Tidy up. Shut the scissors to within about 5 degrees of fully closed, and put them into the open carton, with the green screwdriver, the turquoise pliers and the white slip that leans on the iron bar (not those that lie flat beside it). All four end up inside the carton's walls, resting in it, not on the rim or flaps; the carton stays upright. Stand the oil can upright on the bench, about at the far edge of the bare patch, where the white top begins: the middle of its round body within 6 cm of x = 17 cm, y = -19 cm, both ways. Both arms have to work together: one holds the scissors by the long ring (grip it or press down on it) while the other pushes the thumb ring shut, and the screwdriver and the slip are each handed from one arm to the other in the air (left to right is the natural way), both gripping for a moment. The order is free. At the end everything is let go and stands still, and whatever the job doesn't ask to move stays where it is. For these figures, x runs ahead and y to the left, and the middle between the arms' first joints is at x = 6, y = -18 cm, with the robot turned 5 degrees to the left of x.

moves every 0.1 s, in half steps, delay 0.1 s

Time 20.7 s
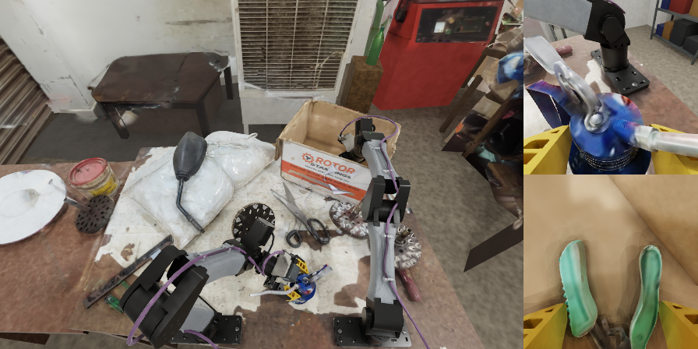C552 R592701432505590544589476538076 L527686301586531459456503410072

R497498497 L486508470487506505500
R497480492500498500500 L488504471488506502500
R497446497507496499500 L489502474490506502500
R496404494512496497500 L486500477490506502500
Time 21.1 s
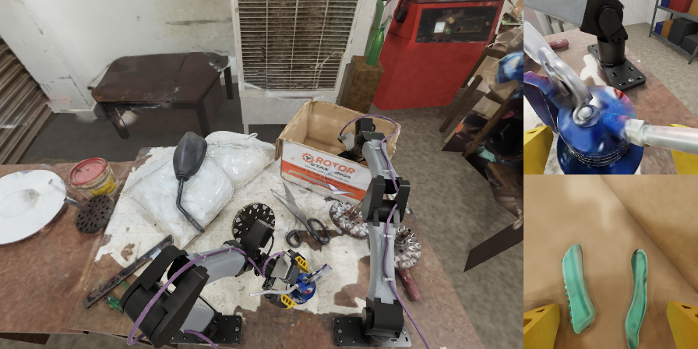C552 R592702432505590544589476538082 L527688301585533458456501410088

R495360491519494495500 L481498479491506501500
R490308487528492495492 L474494485491506501500
R486274481534492493492 L469488491490506498500
R481268472533492494469 L461482494487506499500
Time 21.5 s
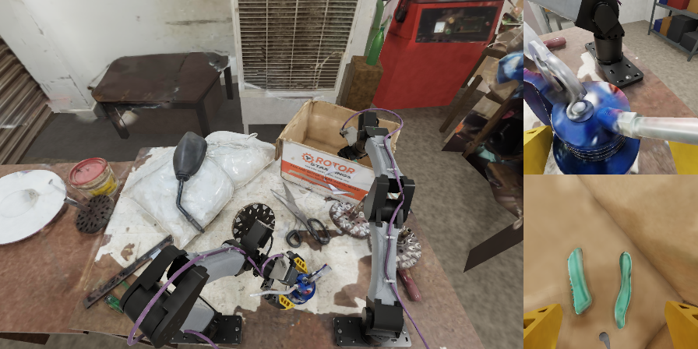C552 R592689432506586551588472538077 L525688300584534458455502411088

R475282461530494495473 L458476495488506497500
R468306447525494498460 L457470493487508495500
R460316435522494499473 L457466488487508495500
R434342420514490502475 L461464490484508496500
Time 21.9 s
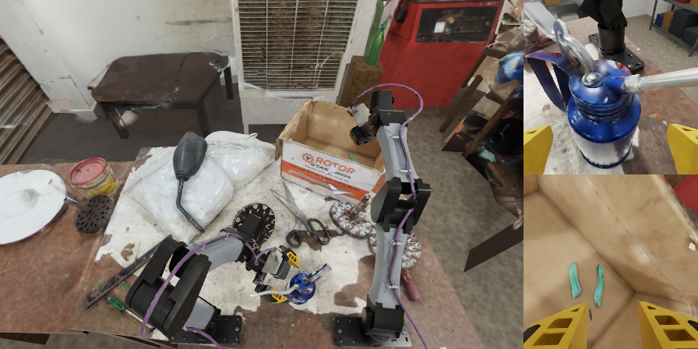C552 R591659429507577564587464533029 L519688305583537459455501411088

R411370408507486503488 L463460491486506498500
R382422389491482505494 L468456499487502505500
R365466378479480508500 L472456505487500514500
R363498366468480508500 L480450516489494526500
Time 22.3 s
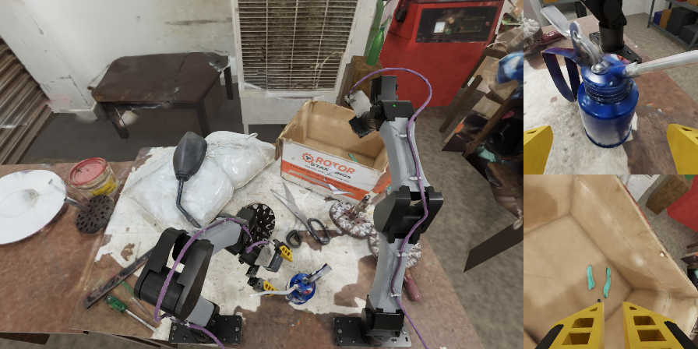C552 R579642418502574567584463539011 L515685308582539458454501411088

R370512356465480507500 L485448524490488535500
R387514341464482504500 L487438531491478542500
R400510332464484504500 L485428535492468544500
R416504325467484501500 L484426532495462542500
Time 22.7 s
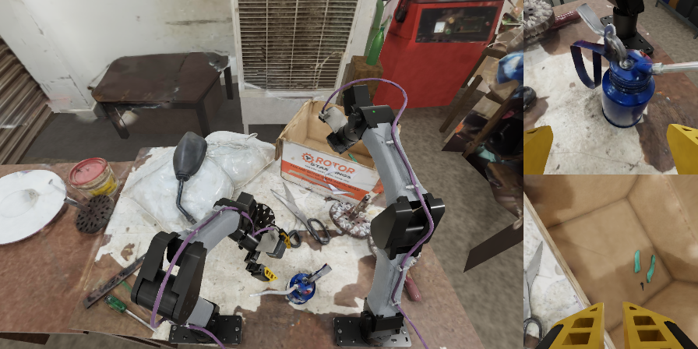C552 R558646399493585553579472555011 L513679317577554465459500409088

R427506324468484499500 L480432531498460540500
R445522342467486497500 L481448524501464538500
R459538361466486494500 L485458526506468537500
R477562397467488490500 L487474525513476536480
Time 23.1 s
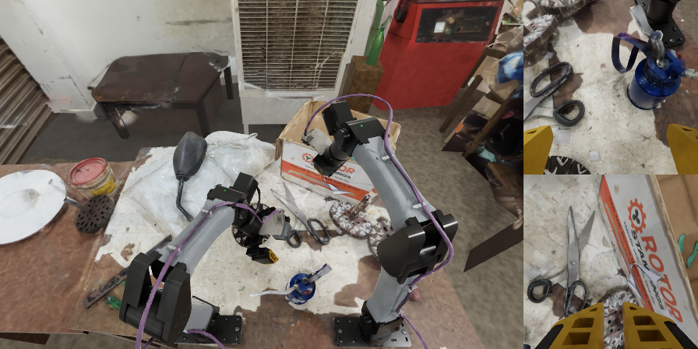C552 R545649377489592538571481567011 L511670327570570484476502403088

R484580419468486489500 L488482528519482536480
R492590447471486488500 L489496530528492536467
R494592467475482487500 L493504536533500536477
R495600481479480487500 L497520542536510537466
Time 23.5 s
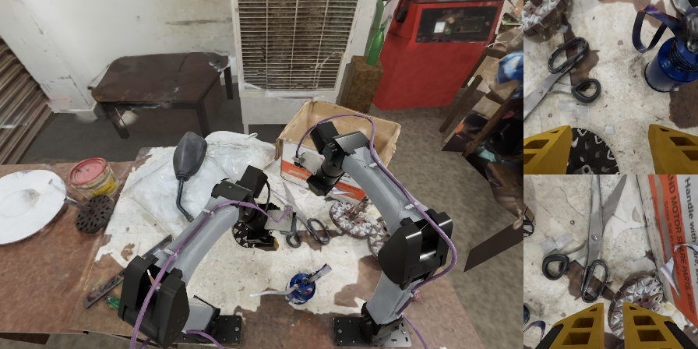C552 R543663366492597522566488574011 L509669332555583497481509402052

R494614484478478486500 L504530547540518539477
R495614481478478486500 L506534546541522537474
R495600481481478490500 L508530543540526534485
R497572481486482492500 L505518535532522527490
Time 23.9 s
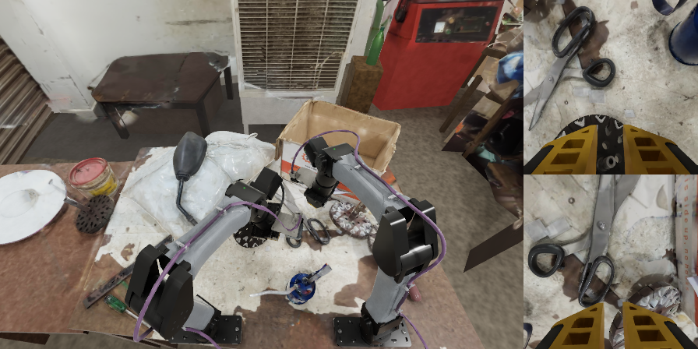C552 R544677365496599512561492579011 L509674338539592507472519406016

R497554481488484493500 L504514526524520521500
R496534483491488496500 L503508514516514513495
R495526481491490496500 L504500506510510507500
R496518479491492496500 L504496500506508502500
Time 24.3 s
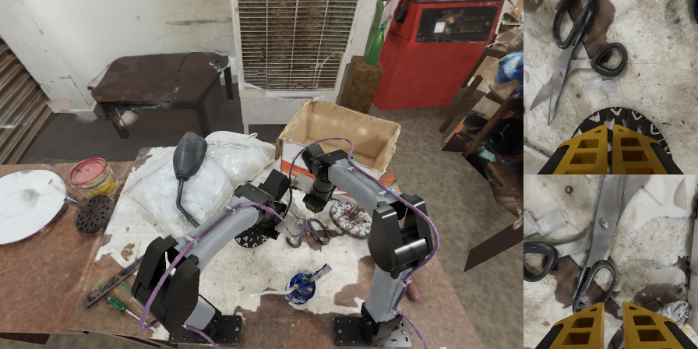C552 R544685365498600509555494583011 L510677343529594517461528412000

R497516477491494496500 L504498495502506501500
R498516475489494495500 L505498493500506500500
R498516475489496495500 L506498492500506500500
R498516473489496495500 L506498492498506499500
